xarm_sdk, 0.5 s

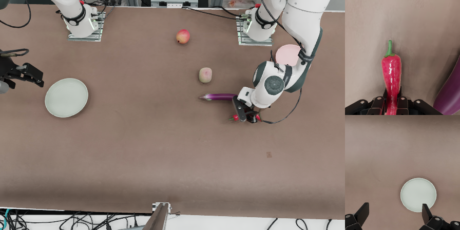R 587 -430 442, 0 3 -100, 6 -100 -3, 89. L 526 401 16, 0 0 -100, -97 -25 0, 17. Camera 875 33 1034, -32 -1 -95, -2 100 0
right.set_servo_cartesian([587.4, -429.8, 442.4, -178.2, -0.1, 3.2])
right.set_gripper_position(848)
left.set_servo_cartesian([526.5, 400.6, 16.0, 179.8, 0.2, -75.6])
left.set_gripper_position(159)

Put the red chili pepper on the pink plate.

left.set_servo_cartesian([525.8, 400.5, 62.3, 179.7, 0.1, -75.5])
left.set_gripper_position(0)
